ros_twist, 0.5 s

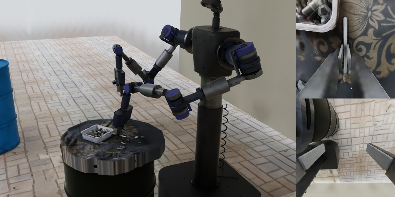R 415 -480 124, -1 0 -100, -3 -100 0, 90. L 541 -48 16, 16 -17 -97, -74 -67 0, 8. Camera 974 1681 889, -32 -88 -34, -94 34 0

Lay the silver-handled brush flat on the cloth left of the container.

right_twist: {linear: {x: 0.000, y: 0.000, z: 0.000}, angular: {x: 0.00, y: 0.00, z: 0.00}}
right_gripper: {position: 0.090}
left_twist: {linear: {x: 0.000, y: 0.002, z: 0.021}, angular: {x: 0.00, y: 0.00, z: 0.00}}
left_gripper: {position: 0.000}
